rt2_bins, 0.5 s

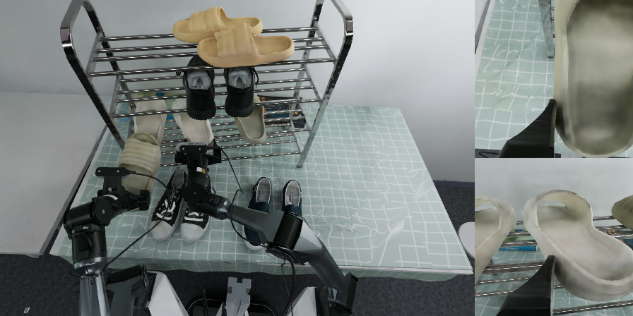R 400 139 250, 98 7 -17, 7 -100 -1, 86. L 201 310 240, 60 3 -80, 5 -100 0, 85. Camera -113 10 907, 57 1 -82, 5 -100 3

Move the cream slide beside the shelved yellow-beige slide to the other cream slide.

0 133 132 120 125 131 124 135 128 128 128 128 128 128 56
